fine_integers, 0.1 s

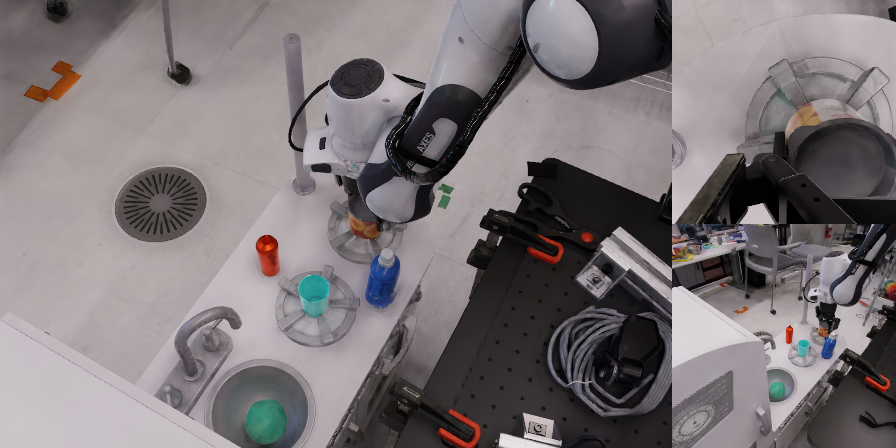R 568 -171 55, -4 -9 -99, -95 31 1, 65. Camera 270 412 1059, 28 -45 -85, -85 -53 0
56821,-17118,5541,17996,-24647,805,6544

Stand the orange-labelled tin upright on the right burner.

56900,-16748,5479,18197,-24757,839,2560
